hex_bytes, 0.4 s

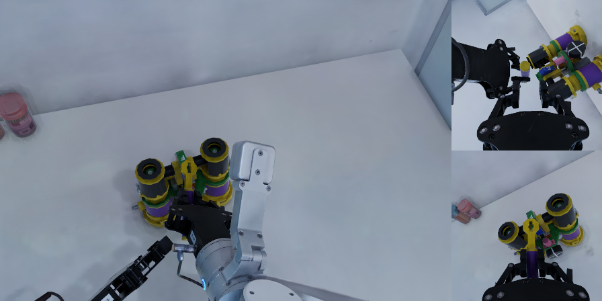R -50 577 290, -32 51 80, 90 42 9, 15. L -89 584 218, 62 18 76, -44 89 15, 26. Camera 744, 0 84 54, 100 0 0

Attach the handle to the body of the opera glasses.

7CE7A080C809806811FFF800800800800800800A3F
